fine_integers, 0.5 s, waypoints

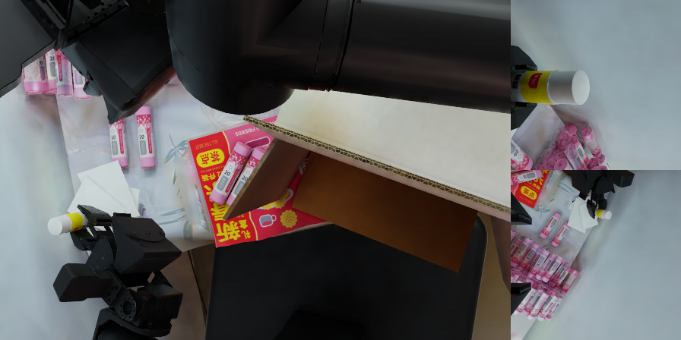R 376 133 457, -15 70 -70, 79 51 34, 57. L 165 378 122, 53 80 -29, 83 -56 1, 29. Camera 288 -180 867, -5 31 -95, -1 -95 -31
37612,13315,45694,-10574,-23046,-8529,5695,16466,37799,12236,-18944,-10182,-14149,2858

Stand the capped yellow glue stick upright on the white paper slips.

37588,13114,45793,-10561,-23025,-8565,5736,16100,38244,11039,-18970,-10168,-13946,1146
